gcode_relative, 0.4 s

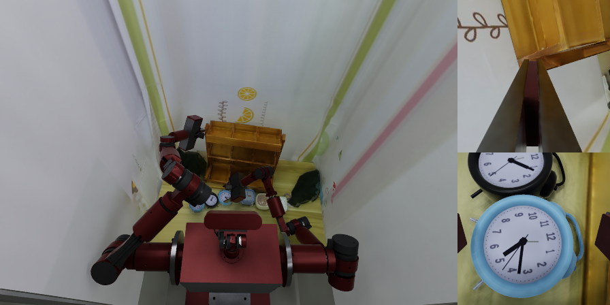R 441 22 66, -4 60 -80, 100 7 1, 92. L 616 148 439, 69 -39 -61, -53 31 -79, 0. Camera -183 18 1401, 57 -1 -82, 1 -100 2

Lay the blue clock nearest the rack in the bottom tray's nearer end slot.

T1 G91 G1 X-3.2 Y1.1 Z1.3 A0.0 B0.0 C0.0 S91.5
